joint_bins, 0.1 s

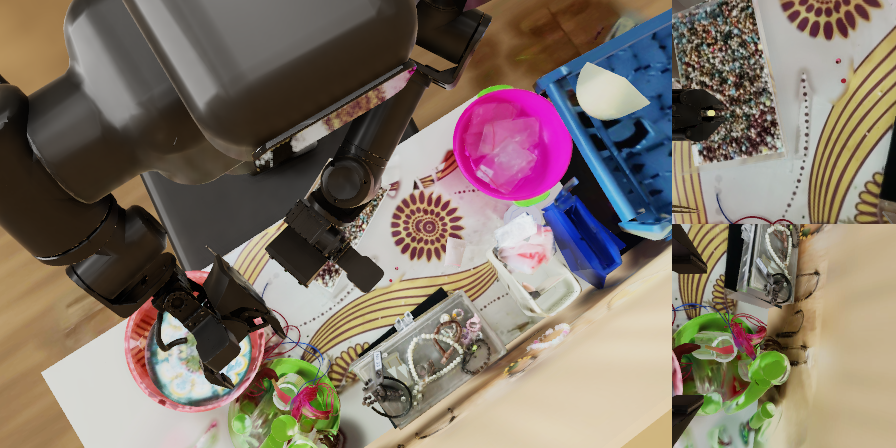R joints 52 -15 5 -116 -10 10 -1, 244 -214 184, 78 15 -60, 17 -99 -3, 105. L joints 9 13 -60 -87 85 13 72, 112 -26 62, 0 0 -100, 26 -97 0, 5. Camera 241 -74 1244, -12 8 -99, 55 84 0

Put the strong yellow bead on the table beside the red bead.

128 128 128 128 128 128 128 255 128 128 128 128 128 128 128 0
